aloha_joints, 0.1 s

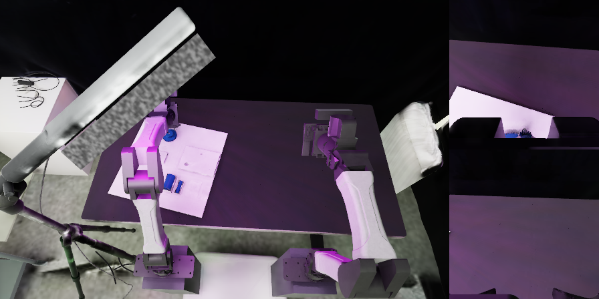R joints 1 73 73 -41 0 0, 343 -243 239, 75 2 -66, 2 -100 0, 73. L joints 3 125 97 -20 -1 0, 546 278 68, 67 5 -74, 6 -100 -1, 12. Camera -105 27 998, 50 3 -87, 3 -100 -2
[0.051, 2.174, 1.685, -0.341, -0.012, -0.008, 0.16, 0.016, 1.277, 1.267, -0.708, 0.000, -0.003, 0.99]

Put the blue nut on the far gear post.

[0.051, 2.181, 1.670, -0.320, -0.011, -0.008, 0.00, 0.016, 1.277, 1.267, -0.708, 0.000, -0.003, 0.99]
